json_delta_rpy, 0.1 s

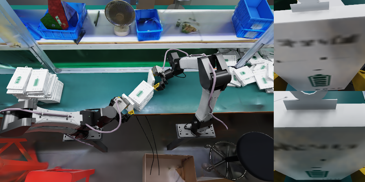R 288 -80 60, -18 86 -47, 98 19 -3, 77. L 126 72 77, 61 -66 -44, -76 -65 -8, 78. Camera -194 40 843, 47 -3 -88, -3 -100 2

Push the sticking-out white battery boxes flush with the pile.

{"right": {"position": {"x": -3.9, "y": -7.6, "z": 3.4}, "rotation": {"roll": -0.1, "pitch": 0.0, "yaw": -2.8}, "grip": 0.64}, "left": {"position": {"x": 3.3, "y": 6.5, "z": 7.6}, "rotation": {"roll": -0.5, "pitch": -0.2, "yaw": -2.5}, "grip": 0.64}}
